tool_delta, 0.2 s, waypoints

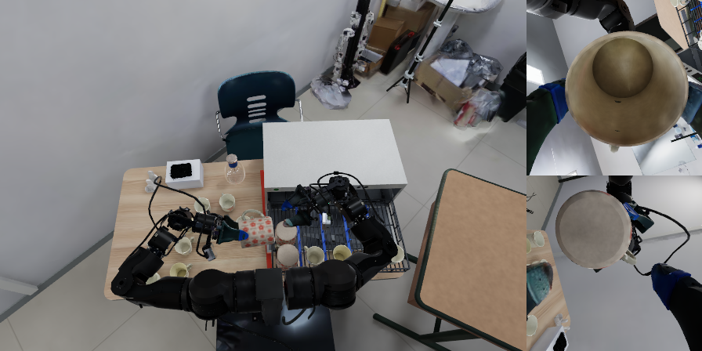R 44 851 342, -88 -1 -48, -9 -98 18, 79. L -67 861 298, 97 17 -16, -7 86 51, 81. Camera 1263, -2 87 49, 100 2 0

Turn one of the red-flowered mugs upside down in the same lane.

R500500500500500500501 L494495500502497502459
